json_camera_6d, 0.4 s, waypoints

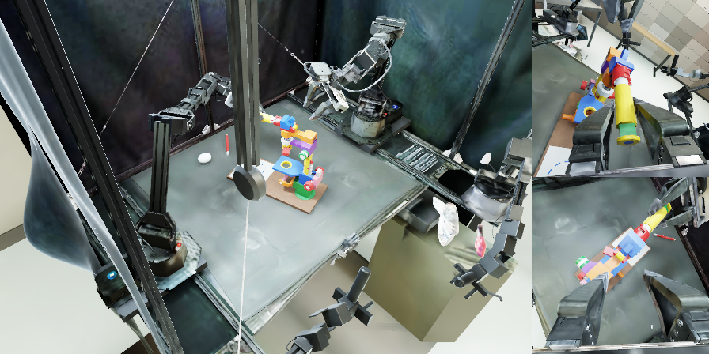R 132 -199 1161, -66 55 51, -28 -81 51, 45. L -10 -191 1232, 79 56 -24, -40 18 -90, 23. Camera 1017, 0 -71 -71
{"right": {"position": [0.132, -0.199, 1.161], "rotation": [-0.694, -0.194, -0.693, -0.282, -0.813, 0.510], "gripper": 0.045}, "left": {"position": [-0.010, -0.191, 1.232], "rotation": [0.458, -0.811, -0.364, -0.401, 0.177, -0.899], "gripper": 0.023}}

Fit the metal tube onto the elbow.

{"right": {"position": [0.132, -0.199, 1.161], "rotation": [-0.694, -0.194, -0.693, -0.282, -0.813, 0.510], "gripper": 0.045}, "left": {"position": [-0.001, -0.187, 1.229], "rotation": [0.448, -0.817, -0.363, -0.399, 0.181, -0.899], "gripper": 0.000}}
